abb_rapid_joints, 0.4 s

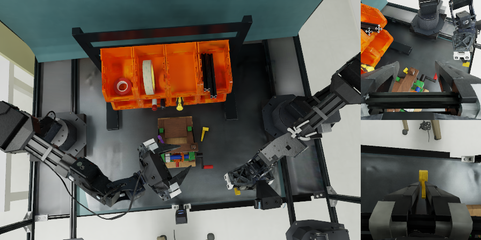R joints 38 -12 35 18 41 -67, -255 -210 167, -42 21 -88, -2 97 24, 4. L joints -35 7 -10 58 66 -71, -151 -16 377, 36 -81 -46, -91 -40 -2, 55. Camera -198 -10 1043, 22 -1 -98, -8 -100 0
T_ROB_R: MoveAbsJ [37.8,-11.6,35.1,18.0,41.5,-66.9], vmax, fine, tool0;
T_ROB_R: g_MoveTo 4.2;
T_ROB_L: MoveAbsJ [-35.3,6.8,-10.5,57.6,65.6,-70.5], vmax, fine, tool0;
T_ROB_L: g_MoveTo 54.9;

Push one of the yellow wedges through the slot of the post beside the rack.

T_ROB_R: MoveAbsJ [28.2,-19.8,32.3,17.0,34.1,-45.3], vmax, fine, tool0;
T_ROB_R: g_MoveTo 0.0;
T_ROB_L: MoveAbsJ [-35.1,8.1,-10.5,63.6,62.2,-74.7], vmax, fine, tool0;
T_ROB_L: g_MoveTo 56.2;
